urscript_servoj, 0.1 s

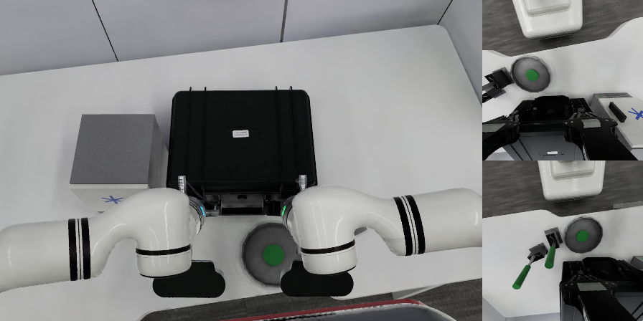R joints 54 107 -154 -89 27 78 -81, 345 -88 101, 42 -4 -90, 10 100 0, 0. L joints -58 -102 157 88 -29 -68 92, 362 79 101, 42 -5 -91, 10 99 0, 0. Camera 107 26 827, 42 -5 -91, -11 -99 0
servoj([0.9413, 1.8733, -2.6947, -1.5581, 0.4753, 1.3642, -1.4141]) # right
rq_move(255) # right
servoj([-1.0134, -1.7866, 2.7352, 1.5383, -0.5029, -1.1859, 1.6070]) # left
rq_move(255) # left

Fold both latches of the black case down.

servoj([0.9456, 1.8725, -2.6889, -1.5195, 0.4853, 1.3325, -1.4367]) # right
servoj([-1.0206, -1.7924, 2.7319, 1.4976, -0.5142, -1.1604, 1.6246]) # left
